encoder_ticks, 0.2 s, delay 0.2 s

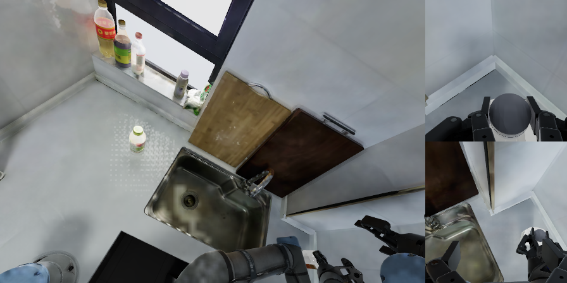R joints -109 -63 -100 -80 84 12, 315 -558 316, 38 -25 -89, -55 -84 0, 88. L joints -161 -151 -43 -29 107 -16, 269 -692 24, 50 -57 -65, -75 -66 0, 41. Camera 141 74 695, 58 -19 -79, 20 -91 37
807,1332,909,1132,3000,2185,88,214,330,1558,1723,3270,1869,41

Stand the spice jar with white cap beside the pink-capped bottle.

807,1332,909,1132,3000,2185,88,248,504,1303,1809,3261,1873,1
